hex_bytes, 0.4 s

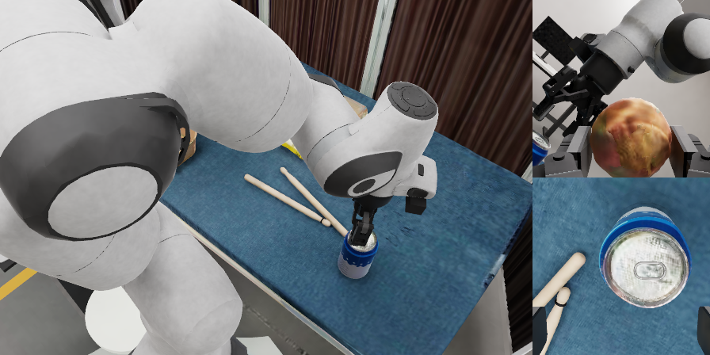R 168 736 483, -6 99 9, -19 8 -98, 85. L -57 642 756, 57 -22 -79, -67 -67 -30, 44. Camera 889, 0 78 62, 100 0 0

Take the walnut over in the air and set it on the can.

5FD61B7ABA2F53178D0007FD7F67FC800800800F47
